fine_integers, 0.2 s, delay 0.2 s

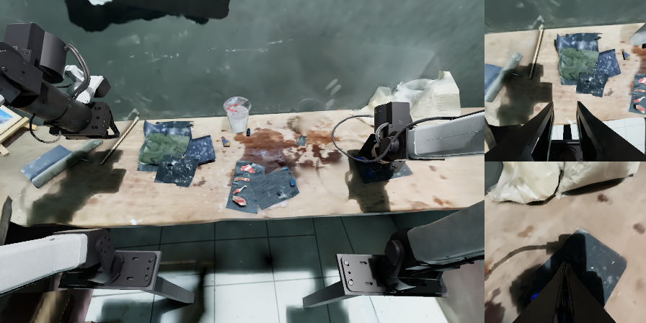R 314 -386 23, 49 -40 -78, -63 -78 0, 4. L 251 319 191, 40 -1 -91, -1 -100 1, 34. Camera -90 -9 559, 58 4 -81, 2 -100 -3
31364,-38575,2252,26032,-9248,9245,434,25130,31922,19108,30645,-62,6470,3421

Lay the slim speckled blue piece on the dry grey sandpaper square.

31316,-38559,2179,26051,-9250,9240,4248,25142,31931,19116,30647,-87,6449,3474
